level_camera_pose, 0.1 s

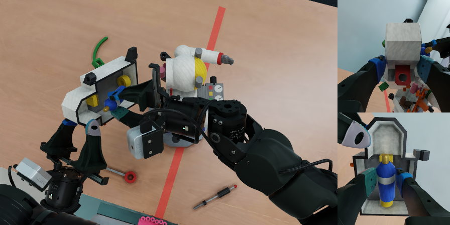R -90 588 210, -93 25 27, -3 -79 61, 22. L -148 608 185, 28 -42 86, 80 -40 -45, 37. Camera 912, 0 95 31, 100 0 0
R477647303407525527497421561022 L463652296528458586580460455037

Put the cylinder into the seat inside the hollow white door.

R477648304407525527497422562000 L463652296528458586580461455000
